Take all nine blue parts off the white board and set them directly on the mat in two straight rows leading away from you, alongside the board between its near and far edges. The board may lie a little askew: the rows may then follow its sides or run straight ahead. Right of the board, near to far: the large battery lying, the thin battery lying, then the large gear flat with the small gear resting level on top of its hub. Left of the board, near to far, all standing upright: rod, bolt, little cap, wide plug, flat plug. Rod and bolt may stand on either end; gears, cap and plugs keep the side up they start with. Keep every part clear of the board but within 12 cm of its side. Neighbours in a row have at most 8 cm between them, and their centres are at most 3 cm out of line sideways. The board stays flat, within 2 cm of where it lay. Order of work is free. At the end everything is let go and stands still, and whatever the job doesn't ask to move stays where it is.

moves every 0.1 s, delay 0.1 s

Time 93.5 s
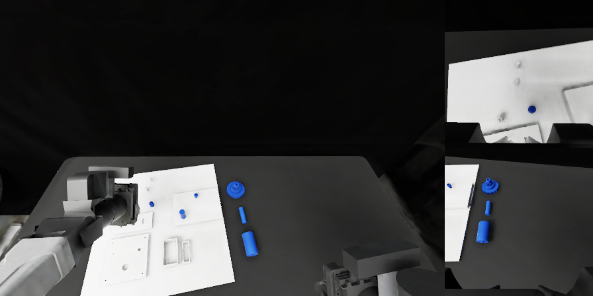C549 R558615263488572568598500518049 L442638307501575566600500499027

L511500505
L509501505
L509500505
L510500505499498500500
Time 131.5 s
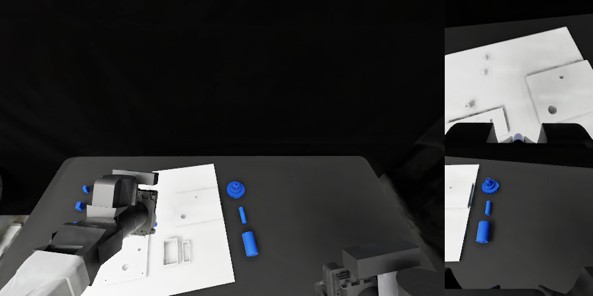C549 R558615263488572568598500518049 L457633299505578563600500491013

L461491483503487500490
L468489489503489500490
L468488489503488500490
L466489488503487500490
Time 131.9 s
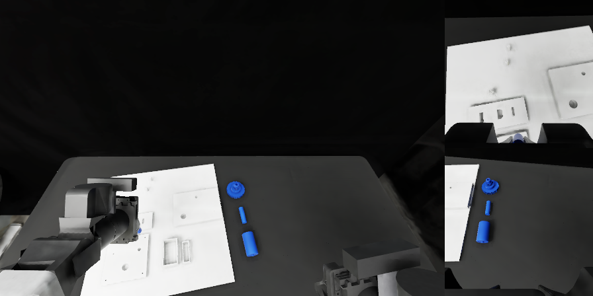C549 R558615263488572568598500518049 L446633295499578563600500501013

L460491483503484500490
L468491487503487501490
L468490488503486501490
L466490487503486501490
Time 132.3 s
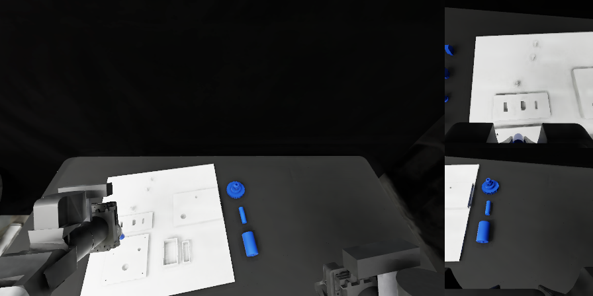C549 R558615263488572568598500518049 L436633290492578562599500513013

L459491483502484501490
L452491481502482501490
L453492480502483501490
L456493479501484501490
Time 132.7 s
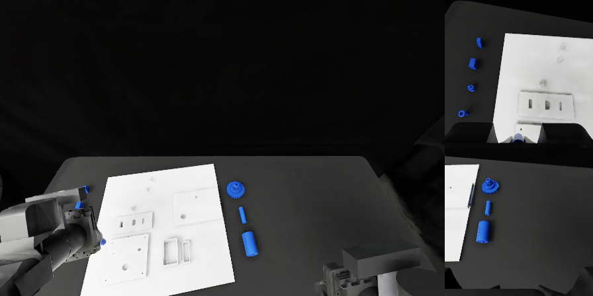C549 R558615263488572568598500518049 L424632286483577561596500528013

L457496479501485501490
L458497480501486501490
L459500479501487501490
L463508482502489501490
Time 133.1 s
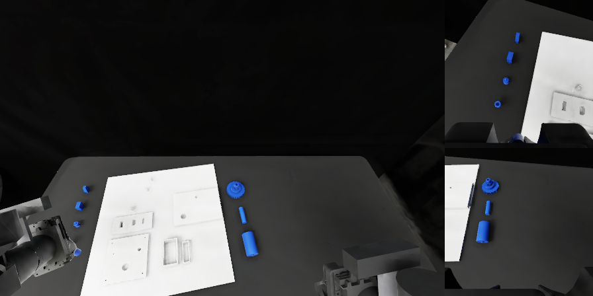C549 R558615263488572568598500518049 L410633280473578557590500543013

L467516486503492502490
L476516491502495502490
L486518497502498502490
L491519503503500502490
